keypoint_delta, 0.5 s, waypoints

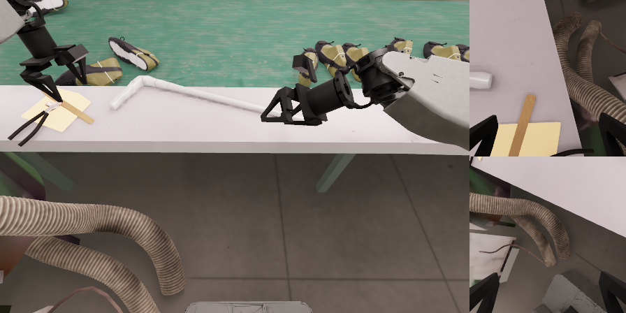R 101 395 364, -70 70 16, 69 60 40, 89. L -428 415 484, 15 96 -23, -27 -18 -95, 89. Base. Head 0 57. Camera 565, 1 84 55, 100 -1 0

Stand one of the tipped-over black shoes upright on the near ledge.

R500500500500500500500500500 L500500500501501504499499496 B522493498
